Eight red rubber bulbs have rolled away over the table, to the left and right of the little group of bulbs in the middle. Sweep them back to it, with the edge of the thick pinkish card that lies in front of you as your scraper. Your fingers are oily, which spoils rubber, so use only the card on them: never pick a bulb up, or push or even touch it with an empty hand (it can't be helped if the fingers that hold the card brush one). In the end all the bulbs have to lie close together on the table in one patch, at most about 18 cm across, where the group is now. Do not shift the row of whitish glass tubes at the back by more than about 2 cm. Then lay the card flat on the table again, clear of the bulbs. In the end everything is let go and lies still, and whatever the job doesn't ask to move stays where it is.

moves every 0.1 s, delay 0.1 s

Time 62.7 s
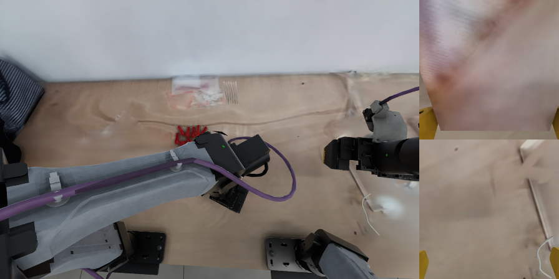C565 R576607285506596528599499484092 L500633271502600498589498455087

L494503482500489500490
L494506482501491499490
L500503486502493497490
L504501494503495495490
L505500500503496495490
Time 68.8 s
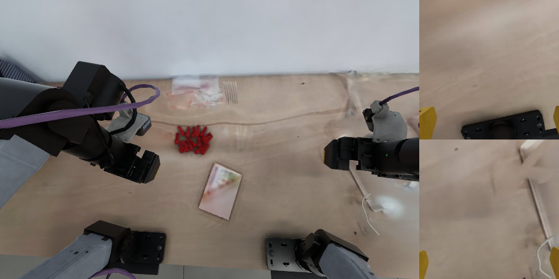C565 R576607285506596528599499484092 L450606285502600509594501467091

L499493500500502497500
L503494499500502497500
L504495498500501497500
L504495498500501497500
L504495499500501497500
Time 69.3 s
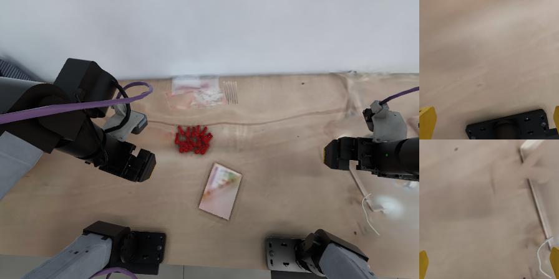C565 R576607285506596528599499484092 L449605285502600509594502466091

L504496499500501497500
L503497499
L502499499
hold
hold
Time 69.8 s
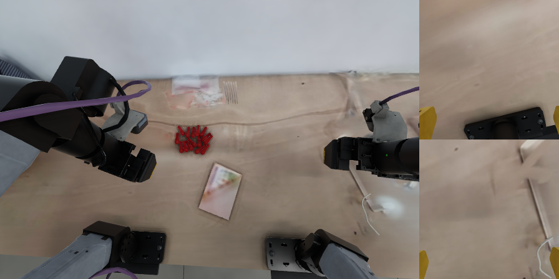C565 R576607285506596528599499484092 L450604285504600509594499465091

hold
hold
hold
hold
hold
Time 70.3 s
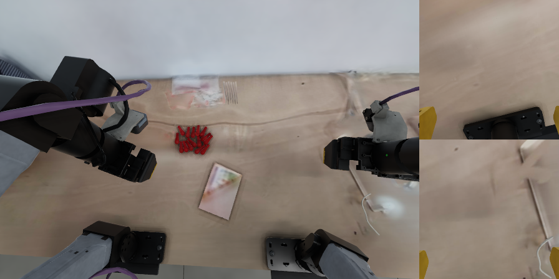C565 R576607285506596528599499484092 L450604285505600509594499465091

hold
hold
hold
hold
hold
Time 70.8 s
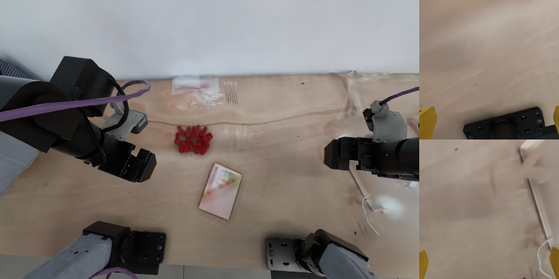C565 R576607285506596528599499484092 L450604285505599509594499465091

hold
hold
hold
hold
hold
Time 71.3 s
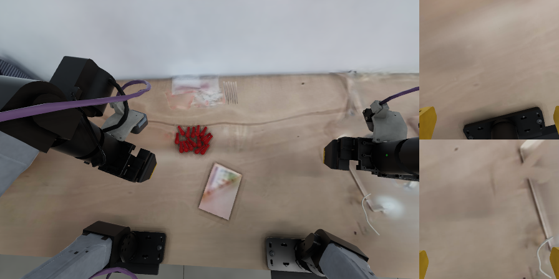C565 R576607285506596528599499484092 L450604285505599509594499465091

done
